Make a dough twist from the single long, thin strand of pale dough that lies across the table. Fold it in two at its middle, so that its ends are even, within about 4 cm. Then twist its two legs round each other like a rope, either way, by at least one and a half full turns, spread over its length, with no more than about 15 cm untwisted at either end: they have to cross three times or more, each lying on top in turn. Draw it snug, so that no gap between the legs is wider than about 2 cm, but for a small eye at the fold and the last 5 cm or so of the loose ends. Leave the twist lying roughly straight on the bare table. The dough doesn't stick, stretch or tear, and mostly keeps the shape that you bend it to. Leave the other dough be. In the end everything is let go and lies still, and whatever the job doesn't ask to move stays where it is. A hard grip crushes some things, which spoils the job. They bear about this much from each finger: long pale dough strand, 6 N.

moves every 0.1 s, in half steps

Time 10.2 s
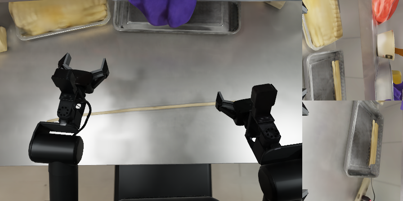C579 R558682293487559579599500517107e575674180 L444678321513524596599504486107e432677184

R512510499495492490460 L497506480490500501460
R524520497487486479460 L494512460478500503460
R544530499480476467460 L490514431466500506460e459488490
R554538499474466460460 L487516413455500509460e456490503
R562542498472460458464 L483516405453502511464
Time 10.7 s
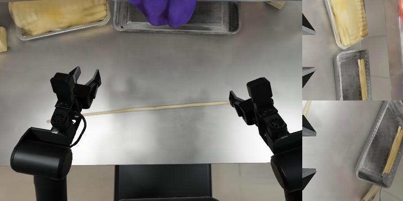C579 R567689291487575565590481539048e596667190 L442684304512553584599503484047e426675184

R570544496470460456476 L485510409453502509477
R568542498470456460490e644364574 L481510411461502508491
R538526498481472479500e587404547 L487496455476498505500
R550526499481474477500 L476514433461498508500e363446546
R547542491471460474500 L472518402443498511500e317404542
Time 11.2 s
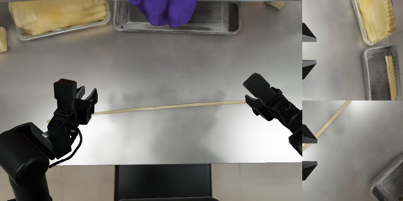C579 R579698291490590543565473571031e624641204 L443688291511572569598504481031e415672190

R570546494468452468500 L463518372429498512500e286360536
R571548492468450472500e529398552 L453528341415496513500e278324535
R571546492467450476500 L440540318401494518500e291304538
R567546492467450482500 L435548306393494522500e323298546
R565546492467450486500 L437548312396494524500e365308554
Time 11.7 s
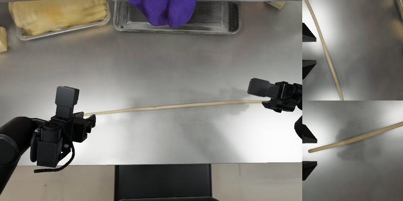C579 R595709290496599512519489598031e630622215 L440692265508595529598498479031e385649196

R554538493473460488500 L448538353419496521500e413350549
R540530496478472493500 L469526418457502514500
R518516499490486497500 L494512466484502503500
R508504502 L497504490e493480510
Le494484508
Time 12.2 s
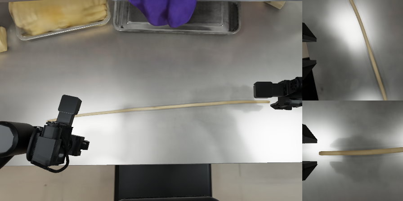C579 R602714289500600500502500600031e629623217 L435696249500600500598500479031e375630202

hold
hold
hold
R490506499
R482512501
R464520500
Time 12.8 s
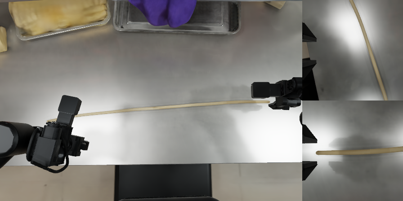C579 R599716290500600500502500600031e629626217 L434696249500600500598500479031e374629202

R456526499
R450528499498498502500
R450528499
R462522502
R472518500
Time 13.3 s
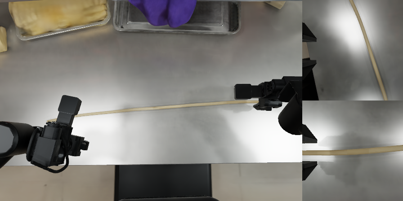C579 R589721290500600499501501600031e625633221 L434696249500600500598500479031e374629202

R488508501
R494504498
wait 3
R500506500
R500512500
R500510500
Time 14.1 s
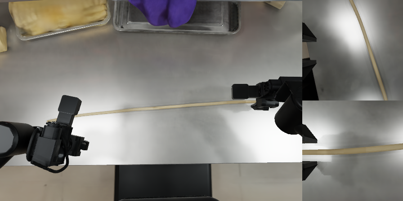C579 R588723290500600499501501600031e624635221 L434696249500600500598500479031e374629202

R500510498
R500514500
R498512498
R498512498
R500512500
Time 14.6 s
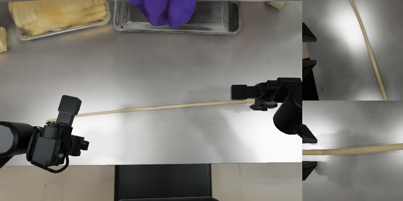C579 R588726290500600499501501600031e623636222 L434696249500600500598500479031e374629202

R500512498
R500512500
R500514500
R500510498
R500510498
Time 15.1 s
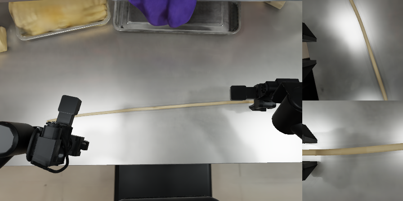C579 R588728290500600499501501600031e623637222 L434696249500600500598500479031e374629202

R498514500
R498512498
R500500500
R500500500
R500500500
hold
R500498498
hold
R500498500500500500478
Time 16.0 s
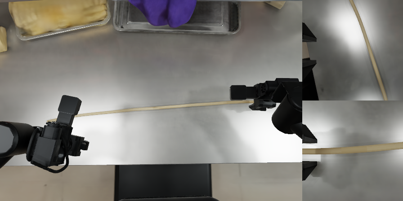C579 R588728290500600499501501600028e623637222 L434696249500600500598500479031e374629202

R498498500500500500478
R500498500500500500486
hold
hold
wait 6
R518498501
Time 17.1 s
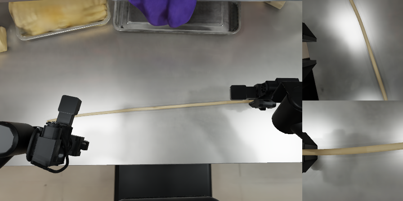C579 R588728290500600499501501600010e623637222 L434696249500600500598500479031e374629202

R536496502
R568494504
R586492505
R598490500500504498500
R594488495502506498500
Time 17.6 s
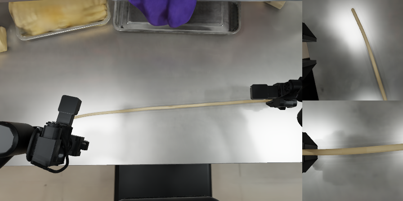C579 R605726290499600500501500600010e627630218 L434696249500600500598500479031e374629202

R575490488500508498500
R555492485500508498500
R509494476500520500500
R478494467500534500500
R437492446500550502500
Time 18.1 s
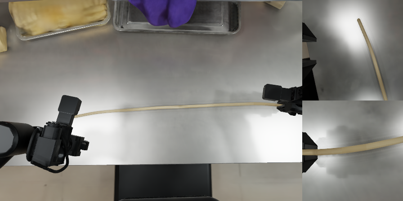C579 R611724284500600500524500597010e629625214 L434696249500600500598500479031e374629202

R420490429498566502500
R408490425498570502500
R406490432500570502500
R403490438500572502500
R401494442500574502500e451598477
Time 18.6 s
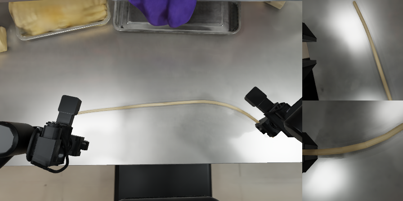C579 R591723267499600500573500568010e625636211 L434696249500600500598500479031e374629202

R393492442500586500500e467564474
R366488428498604502500e475552454
R346482419496622502500e474552434
R343478405488640499500e465562418
R344482393476648497500e445582409
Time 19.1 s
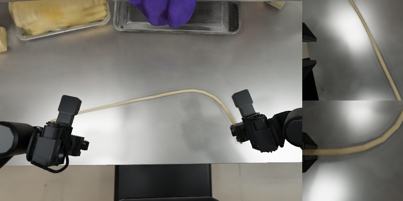C579 R567723263495599514597502525010e621645206 L434696249500600500598500479031e374629202

R346490383466644498500e419600405
R342500389464624504500e424586456
R337500415469602508500e442562527
R335500450479584509500e452542609
R333498476486576507500e436534667
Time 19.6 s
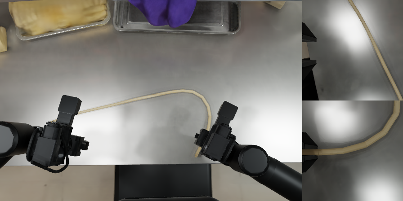C579 R536723250496600501587504450010e608659206 L434696249500600500598500479031e374629202

R332500488488572507500e404526705
R334502496490570503500e368520713
R338506501492564500500e337518695
R339508505494558498500e313514660
R341508507498538496500e309510615
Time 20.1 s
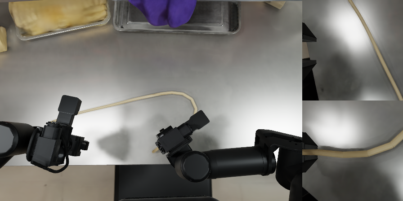C579 R502724250491599495554501416010e584665237 L434696249500600500598500479031e374629202

R347506509502518496500e326506566
R393512506
R436522502
R470516500
R486504499e488494507
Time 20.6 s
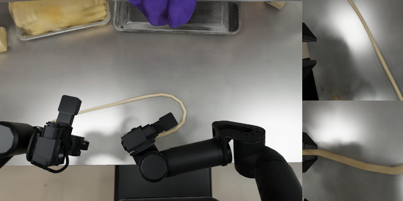C579 R481727250492600496551501414010e559666243 L434696249500600500598500479031e374629202

Re497492510
R498498504
hold
hold
hold
R498498500500500502520
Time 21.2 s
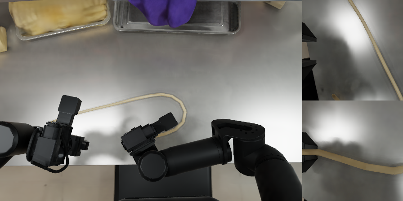C579 R481727251491600496551501414013e559666245 L434696249500600500598500479031e374629202

R498498500500500500520
R500500500500500500514
hold
hold
hold
hold
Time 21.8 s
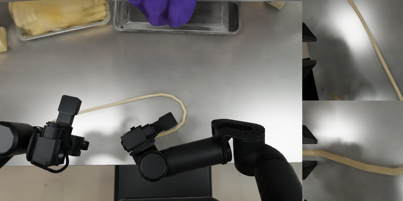C579 R481726251491600496551501414029e559665245 L434696249500600500598500479031e375630203

R504480504500500500521 L508504500500506500500
R505460510500500500521 L516510499500512500500
R514450543500506500514 L538522498500530500500e514528543
R520450567500510498500e511452557 L556534497502544500500e531562554
R527466592502516496500e513454551 L572540498504556500500
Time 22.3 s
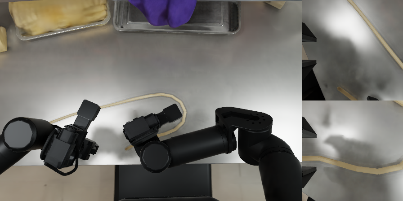C579 R484718259492600495546499411050e561660252 L443702248499600501589501455031e379637211

R526480606504518496500 L582542497502560498500
R532494606500520494500 L584544497502562498500
R530494606500520494500 L578544496504562500500
R530494606500520494500 L578544494504562500500
R530494604500520496500e499470526 L578544494504562502500
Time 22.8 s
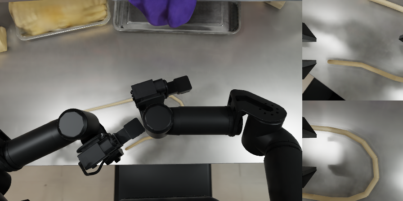C579 R491717282497600495533497406050e563654258 L460712247501600504558503418031e393651228

R523494583502516498500 L566534496502548502500e564520570
R500500500500500500500 L500500500500500500500
R500500500500500500500 L500500500500500500500
R497508488 L488506507502506504500
R502500508 L512506497500506500500
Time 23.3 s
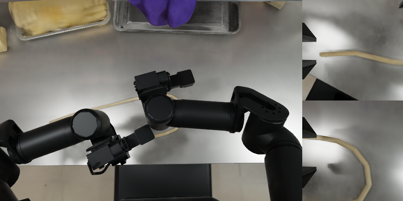C579 R494717287498600495529496404050e563653258 L466715246501600504546503411031e397652234

hold
hold
hold
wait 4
R503502510500508500487 L502502500500508500500
R507504520502514498487 L504502500502516500500
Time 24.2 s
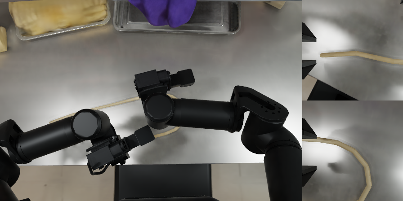C579 R494717289498600496526496403043e562653259 L465715246501600505542504410031e398652235

R510510533502524498491 L512506503504524500500
R512512541502532496500e477486513 L516512505504532500500e520494533
R508516527500522498491e483484513 L533522514502522500500e530496542
R503512514502506498491 L545524527504510500500
R502520500500500498494 L549530527
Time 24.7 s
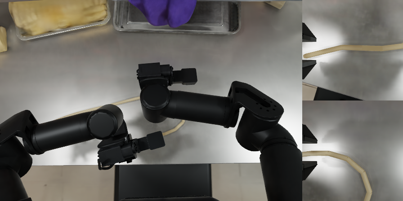C579 R496720296498600497510498400030e559651260 L473720249502600507526507404031e405654242

R500522496 L547532525500504500500e544508533
R500528496 L531532516e527498526
R500530496e498502498 L511528511
R500520496e500498502 L502516504
R502504500 L502504498
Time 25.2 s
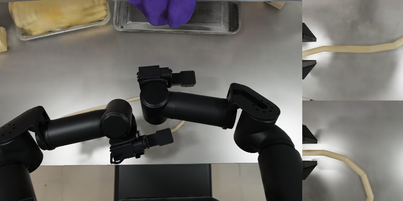C579 R495725295499600497510497401030e558652259 L478727252502600508525507403031e411656245

hold
hold
hold
R500506498 L500504502
R500510498 L500508502
R500512498 L500510500
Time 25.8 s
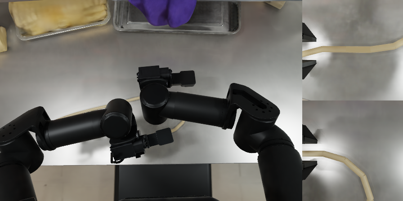C579 R496726296499600497510497401030e558652259 L478728252502600507525507403031e411656245

R500512498 L500510498e493478520
R500512498 L500510498e493472526
R500510498 L494508506
R500510498 L496510504
R500500500 L500500500500500500500
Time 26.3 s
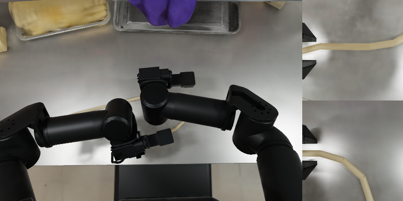C579 R496728295499600497510497401030e557653258 L479729252503600506524505403031e410653247

R500500500
L498500500
hold
hold
R500504500
R500506500
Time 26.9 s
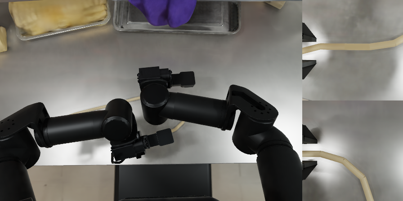C579 R496728296499600497510497401030e557653258 L479729252503600506525505403031e410653247

R500510498
R500500500
R500500500
hold
hold
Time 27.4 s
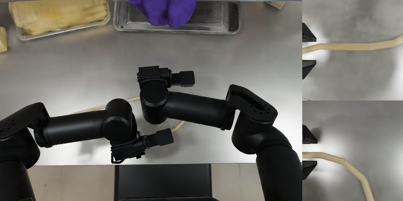C579 R495728296499600497510497401030e557653258 L479729252503600506525505403031e410653247

R500502498500500500480 L500500500500500500478
R500502498500500500480 L500500500500500500478
R500502498500500500487 L500500504502500500486
L500500504
L500500504
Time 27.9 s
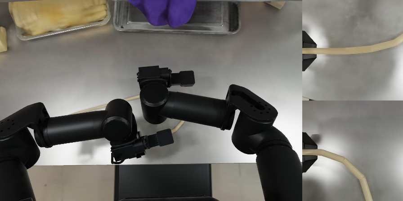C579 R495728296499600498510498401010e557653258 L479729251503600506525505403010e410653247

hold
hold
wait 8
R500486498498496508500 L484492499502502500500
R500470498495490516500 L470482496504506498500
R500458506494486534500 L456478495502510498500
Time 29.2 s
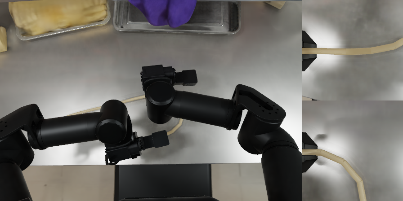C579 R495725295490599494516495401010e563654257 L474727251503600508522507403010e406650246

R495454512493484550500 L450476499500512500500e452446505
R499462512493488554500 L446480505500512500500e451436511
R499466510495488554500 L445482509500514502500
R499470510499484552500e548540437 L437484508498514502500
R499474512503480550500e528542435 L431486514496516502500
